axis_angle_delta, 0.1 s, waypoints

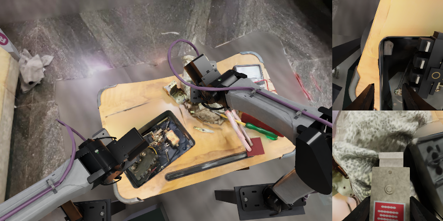R 355 -132 78, 39 -3 -92, -9 -100 0, 37. L 146 157 98, 17 6 -98, 53 -84 4, 29. Camera 53 21 798, 33 -3 -95, -9 -100 0

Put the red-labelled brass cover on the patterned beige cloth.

right position: 1.5 -0.7 1.0; rotation: -0.21 -0.91 -0.36 4.7; gripper: 3.2
left position: -0.5 0.8 -0.3; rotation: 0.90 0.44 0.00 2.2; gripper: 2.9
